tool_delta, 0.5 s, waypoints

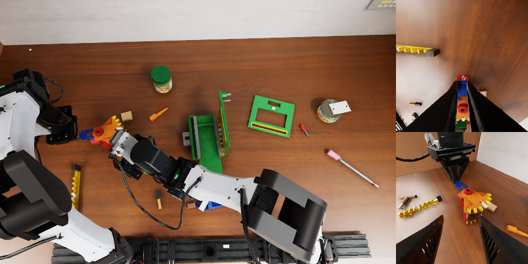R -224 661 202, -80 43 42, 47 1 88, 61. L -373 681 253, 1 100 0, -20 0 98, 15. Camera 785, -1 93 36, 100 1 0

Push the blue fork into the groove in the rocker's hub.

R501500500501500500501 L497498500500500498485
